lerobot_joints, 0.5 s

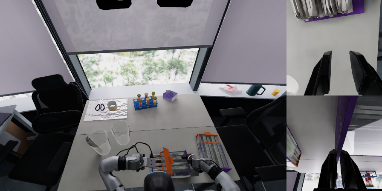R joints -47 -101 46 -25 -54 -38 34, 257 -239 82, 46 0 -89, -1 100 0, 5. L joints -96 57 -67 -38 -55 80 -38, 214 61 104, 7 -18 -98, -99 14 -9, 24. Camera -48 46 1020, 69 -1 -72, -4 -100 -3
{"right_j1.pos": -46.8, "right_j2.pos": -100.8, "right_j3.pos": 46.3, "right_j4.pos": -24.8, "right_j5.pos": -53.9, "right_j6.pos": -38.1, "right_j7.pos": 33.8, "right_grip.pos": 6, "left_j1.pos": -95.7, "left_j2.pos": 57.0, "left_j3.pos": -67.0, "left_j4.pos": -38.4, "left_j5.pos": -54.5, "left_j6.pos": 79.6, "left_j7.pos": -38.2, "left_grip.pos": 30}

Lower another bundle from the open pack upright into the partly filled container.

{"right_j1.pos": -46.8, "right_j2.pos": -100.8, "right_j3.pos": 46.3, "right_j4.pos": -24.8, "right_j5.pos": -53.9, "right_j6.pos": -38.1, "right_j7.pos": 33.8, "right_grip.pos": 0, "left_j1.pos": -87.9, "left_j2.pos": 48.4, "left_j3.pos": -60.8, "left_j4.pos": -30.9, "left_j5.pos": -70.8, "left_j6.pos": 80.5, "left_j7.pos": -18.4, "left_grip.pos": 31}
